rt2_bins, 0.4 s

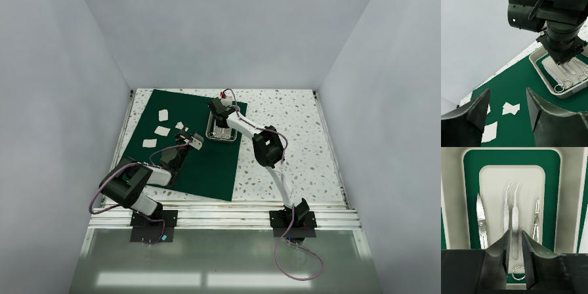R 499 -4 29, 64 -10 -76, -13 -99 1, 17. L 361 152 178, 92 -37 12, -25 -80 -55, 53. Camera -167 14 962, 49 0 -87, 1 -100 0

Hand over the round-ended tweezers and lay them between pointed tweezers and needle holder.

0 107 115 169 127 130 128 93 128 128 128 128 128 128 94
